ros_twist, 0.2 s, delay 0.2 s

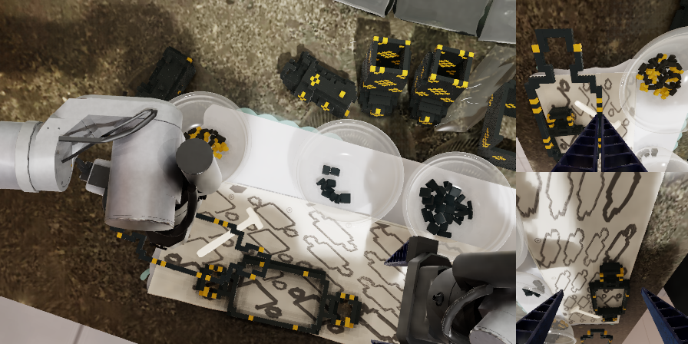R 269 -158 84, -3 26 -96, -100 -10 0, 103. L 306 134 79, 1 0 -100, 100 1 1, 6. Camera 199 -1 964, 21 7 -98, 30 -95 0

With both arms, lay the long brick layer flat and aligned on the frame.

right_twist: {linear: {x: 0.000, y: 0.000, z: 0.000}, angular: {x: 0.00, y: 0.00, z: 0.00}}
right_gripper: {position: 0.103}
left_twist: {linear: {x: -0.013, y: -0.142, z: -0.011}, angular: {x: -0.01, y: 0.01, z: 0.11}}
left_gripper: {position: 0.000}
